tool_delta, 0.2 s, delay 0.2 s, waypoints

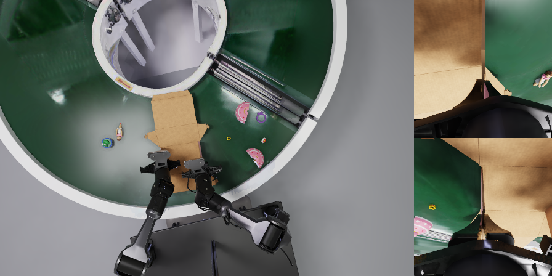R -19 1100 -54, -7 87 49, -98 2 -18, 3. L -186 1107 -43, -24 81 53, -97 -18 -16, 3. Camera 1189, 1 100 4, 100 -1 0

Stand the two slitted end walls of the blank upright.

R501482503493501495497 L498476492496500489498
